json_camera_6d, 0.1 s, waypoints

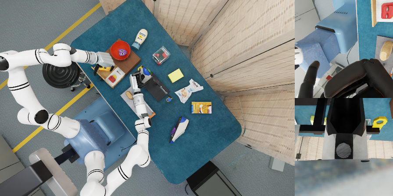R -18 -140 1026, 61 -43 67, -64 -77 8, 72, tips -32 59 139, -35 144 137, -30 80 72, -46 83 66, -64 89 60. L -263 -154 950, -19 73 65, 73 -34 60, 90, tips 36 49 139, 37 154 135, 32 81 71, 49 85 65, 65 90 57. Camera 1235, -1 -4 -100
{"right": {"position": [-0.018, -0.140, 1.026], "rotation": [-0.475, 0.475, 0.741, -0.638, -0.766, 0.082], "gripper": 0.072, "thumb": [-0.032, 0.059, 0.139], "index": [-0.035, 0.144, 0.137], "middle": [-0.030, 0.080, 0.072], "ring": [-0.046, 0.083, 0.066], "little": [-0.064, 0.089, 0.060]}, "left": {"position": [-0.263, -0.154, 0.950], "rotation": [-0.659, -0.589, 0.469, 0.728, -0.340, 0.596], "gripper": 0.090, "thumb": [0.036, 0.049, 0.139], "index": [0.037, 0.154, 0.135], "middle": [0.032, 0.081, 0.071], "ring": [0.049, 0.085, 0.065], "little": [0.065, 0.090, 0.057]}}

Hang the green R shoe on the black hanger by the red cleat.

{"right": {"position": [-0.015, -0.141, 1.041], "rotation": [-0.465, 0.478, 0.745, -0.648, -0.757, 0.081], "gripper": 0.027, "thumb": [-0.032, 0.059, 0.139], "index": [-0.035, 0.144, 0.137], "middle": [-0.029, 0.080, 0.072], "ring": [-0.046, 0.083, 0.066], "little": [-0.064, 0.089, 0.060]}, "left": {"position": [-0.263, -0.154, 0.950], "rotation": [-0.656, -0.594, 0.466, 0.729, -0.337, 0.596], "gripper": 0.095, "thumb": [0.036, 0.050, 0.139], "index": [0.038, 0.154, 0.135], "middle": [0.032, 0.081, 0.071], "ring": [0.049, 0.085, 0.065], "little": [0.065, 0.090, 0.057]}}
